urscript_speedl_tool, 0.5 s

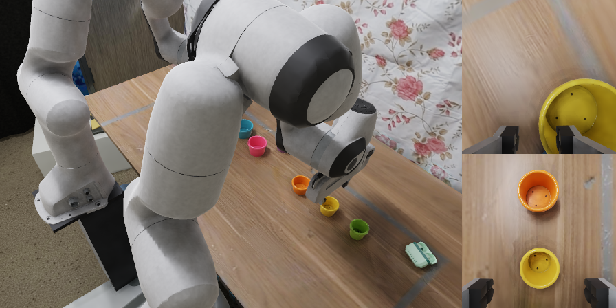R 268 749 615, 0 100 0, 77 0 63, 77. L -72 782 1078, -1 100 0, 98 1 18, 31. Camera 837, 0 70 71, 100 0 0

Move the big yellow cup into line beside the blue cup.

speedl(in_tool([0.000, 0.000, 0.000, 0.00, 0.00, 0.00]), a=5) # right
rq_move(0) # right
speedl(in_tool([0.000, 0.000, -0.001, -0.01, 0.00, 0.00]), a=5) # left
rq_move(193) # left
